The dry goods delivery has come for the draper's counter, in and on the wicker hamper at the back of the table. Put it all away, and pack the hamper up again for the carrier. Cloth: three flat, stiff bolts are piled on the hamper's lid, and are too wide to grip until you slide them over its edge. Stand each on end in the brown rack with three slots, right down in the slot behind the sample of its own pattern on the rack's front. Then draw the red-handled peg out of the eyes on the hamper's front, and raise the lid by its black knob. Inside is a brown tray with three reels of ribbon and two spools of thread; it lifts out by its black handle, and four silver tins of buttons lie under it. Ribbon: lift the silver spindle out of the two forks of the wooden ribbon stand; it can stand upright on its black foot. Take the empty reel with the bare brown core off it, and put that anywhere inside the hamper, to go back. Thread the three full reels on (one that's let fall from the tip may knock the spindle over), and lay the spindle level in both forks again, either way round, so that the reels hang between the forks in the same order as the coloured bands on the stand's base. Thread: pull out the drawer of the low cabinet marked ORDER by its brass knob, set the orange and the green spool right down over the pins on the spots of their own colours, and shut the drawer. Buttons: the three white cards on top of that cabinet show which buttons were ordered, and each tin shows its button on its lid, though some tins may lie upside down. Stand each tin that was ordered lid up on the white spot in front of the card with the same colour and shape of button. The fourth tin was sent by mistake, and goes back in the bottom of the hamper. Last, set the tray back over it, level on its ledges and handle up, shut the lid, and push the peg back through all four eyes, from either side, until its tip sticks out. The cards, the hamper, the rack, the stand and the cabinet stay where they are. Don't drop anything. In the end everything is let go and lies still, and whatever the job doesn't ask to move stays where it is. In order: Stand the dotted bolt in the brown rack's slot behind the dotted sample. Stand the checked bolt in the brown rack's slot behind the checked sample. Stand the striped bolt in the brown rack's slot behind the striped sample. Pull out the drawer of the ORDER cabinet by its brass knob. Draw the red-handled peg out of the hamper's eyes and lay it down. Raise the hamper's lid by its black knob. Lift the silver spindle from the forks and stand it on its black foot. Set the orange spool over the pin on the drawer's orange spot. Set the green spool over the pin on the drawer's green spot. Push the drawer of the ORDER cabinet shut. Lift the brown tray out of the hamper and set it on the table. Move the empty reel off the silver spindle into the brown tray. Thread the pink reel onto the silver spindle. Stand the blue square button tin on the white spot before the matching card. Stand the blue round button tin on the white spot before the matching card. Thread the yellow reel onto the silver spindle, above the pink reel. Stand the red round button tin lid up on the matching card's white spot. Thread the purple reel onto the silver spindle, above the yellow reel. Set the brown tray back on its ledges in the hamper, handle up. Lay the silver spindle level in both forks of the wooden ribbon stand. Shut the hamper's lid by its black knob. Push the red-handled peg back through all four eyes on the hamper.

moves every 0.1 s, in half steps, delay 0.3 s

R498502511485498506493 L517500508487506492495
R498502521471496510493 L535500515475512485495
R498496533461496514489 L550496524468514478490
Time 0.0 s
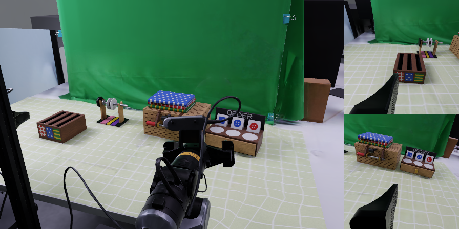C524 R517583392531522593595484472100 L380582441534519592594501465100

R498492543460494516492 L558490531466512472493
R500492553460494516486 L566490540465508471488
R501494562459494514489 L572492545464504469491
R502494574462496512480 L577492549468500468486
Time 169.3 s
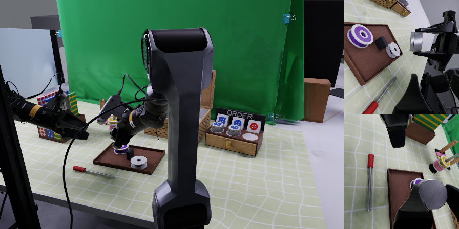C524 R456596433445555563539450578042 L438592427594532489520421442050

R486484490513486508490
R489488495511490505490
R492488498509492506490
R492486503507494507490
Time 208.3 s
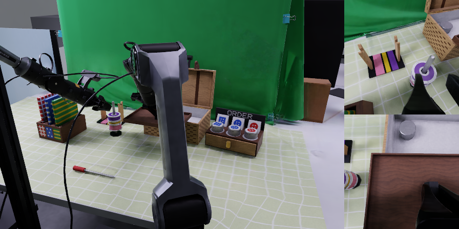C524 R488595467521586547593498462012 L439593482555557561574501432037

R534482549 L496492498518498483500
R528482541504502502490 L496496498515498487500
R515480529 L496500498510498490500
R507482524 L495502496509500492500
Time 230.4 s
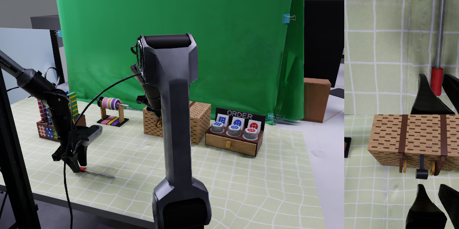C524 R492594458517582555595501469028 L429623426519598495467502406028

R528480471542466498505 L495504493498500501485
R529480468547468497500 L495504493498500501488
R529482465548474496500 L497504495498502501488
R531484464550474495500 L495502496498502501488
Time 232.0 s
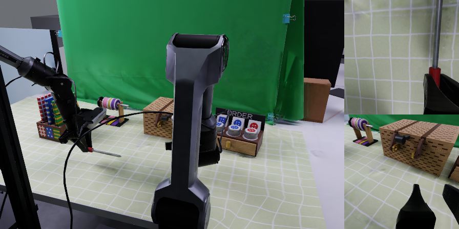C524 R508605439488538592599500513039 L433613440524597506465514408013

R500494500 L533472601530506487490
L534470603531506488490
L533470601531504488490
L533470601530504487490
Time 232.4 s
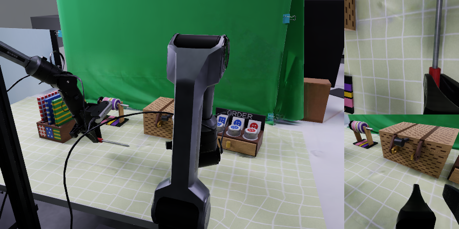C524 R509605439488535593599500513039 L438611453530594517464528411013

L533468604530502487490
L532468599529504485490
L532470592525502487490
L529472582522502490490
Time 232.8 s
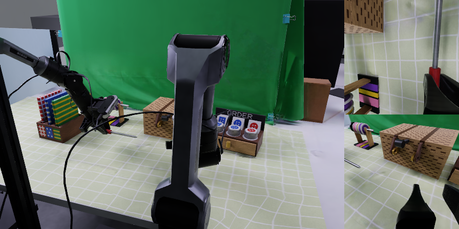C524 R508604439487535593599500514039 L443610466536589527463541416013

L527474571518500490490
L522474560515500490490
L517476549513498491490
L516480540510498493490
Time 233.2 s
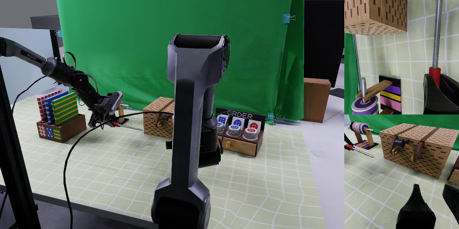C524 R508604439487535593599500513039 L447609478541584535463551422013

L516482538508498494490
L517482535507498495490
L515482533507498495490
L514484531505498497490
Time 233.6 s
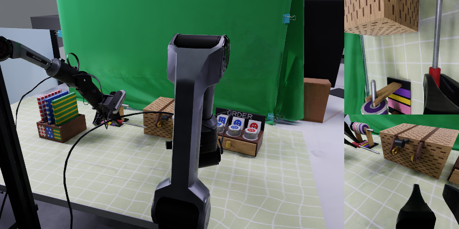C524 R508604439487535593599500514039 L449609483542582538463554424013

L513484530
L509484528
L505484521
L500482517
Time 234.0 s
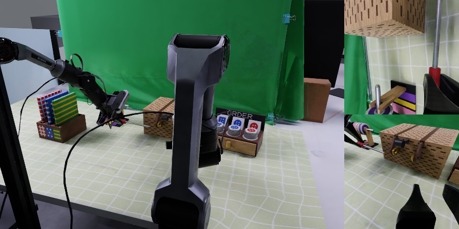C524 R508604439487535593599500514039 L452610486543582539463555425013

L499482516
L499482516
L499482516
L499484513
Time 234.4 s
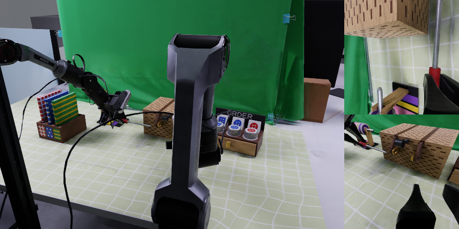C524 R508604439487535593599500514039 L453610487543581539463555425013

L498490508
L499494503
L498496501
hold
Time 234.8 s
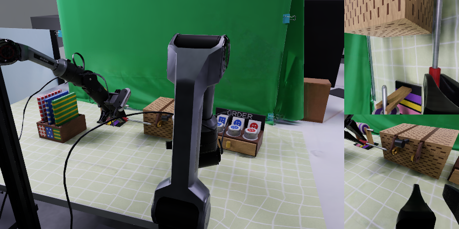C524 R508604439487535593599500514039 L453609489544581540464556425013

hold
L507496495
L512496492
L515496490499502498490
L518494488
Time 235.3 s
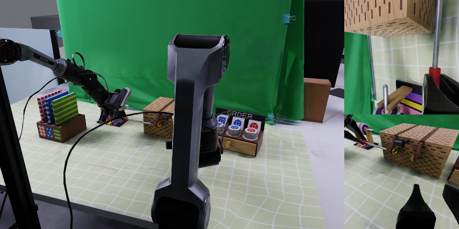C524 R508604439487535593599500514039 L453609489543581540465556425013

L518496488
L518498488
L521498488501500497490
L518500490
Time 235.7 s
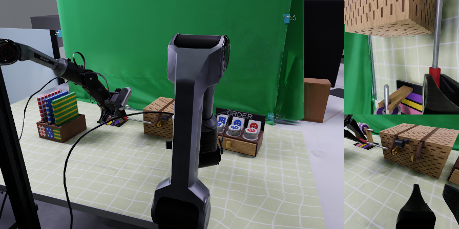C524 R508604439487535593599500514039 L454608489543581540465556425013

L513500494
L509500496
L508500497
L508502497
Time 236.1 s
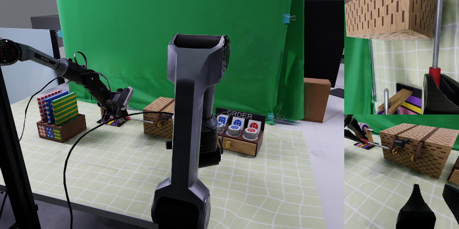C524 R508604439487535593599500514039 L455608488544581540466556425013

L508500497
L508502497
L504502499
hold
hold
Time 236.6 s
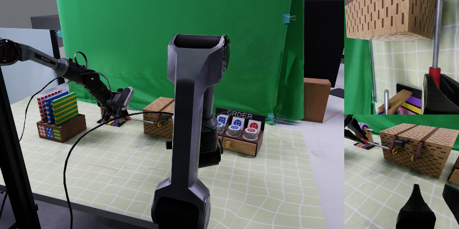C524 R508604439487535593599500514039 L456607487544580540465556425013

hold
hold
hold
hold
